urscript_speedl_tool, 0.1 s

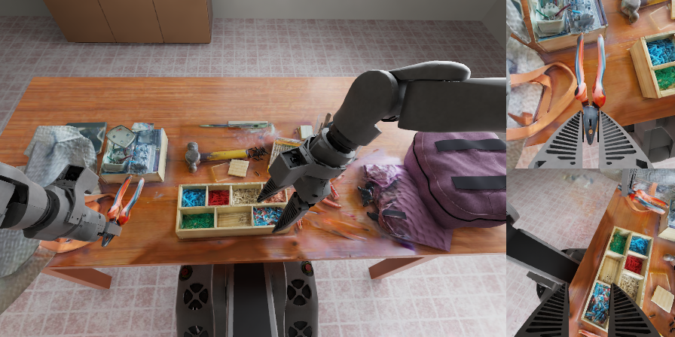R 58 577 233, -41 89 -18, -41 0 91, 70. L -322 647 211, 3 98 18, 99 0 -17, 26. Camera 742, 3 85 52, 100 -3 0

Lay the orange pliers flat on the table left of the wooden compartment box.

speedl(in_tool([0.000, 0.000, 0.000, 0.00, 0.00, 0.00]), a=5) # right
rq_move(102) # right
speedl(in_tool([-0.008, -0.009, 0.044, 0.01, 0.01, -0.08]), a=5) # left
rq_move(255) # left
